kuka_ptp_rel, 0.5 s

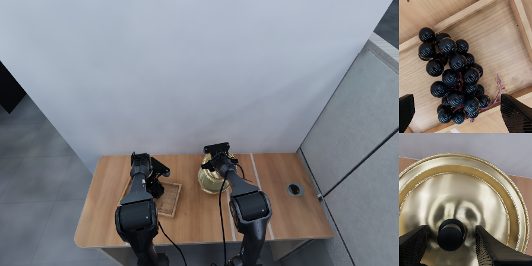R joints 12 103 -65 -24 33 24, 421 -101 98, 49 -11 -87, 9 -98 17, 51. L joints 9 97 -63 0 62 48, 295 211 91, -1 0 -100, -61 -80 1, 91. Camera -123 29 952, 66 -3 -75, -2 -100 3

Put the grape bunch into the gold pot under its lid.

R: PTP_REL {A1 -0.08, A2 -0.03, A3 -0.07, A4 0.24, A5 -0.07, A6 -0.51}
R: GRIP(0.0)
